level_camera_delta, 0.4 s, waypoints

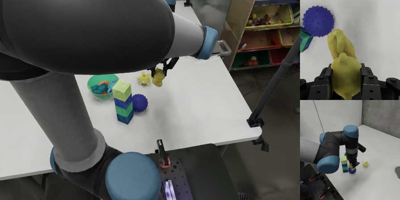R 36 588 628, 0 100 -1, 100 0 6, 27. Camera 864, 0 76 65, 100 0 0

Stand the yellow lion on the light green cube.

R362480479500539500473
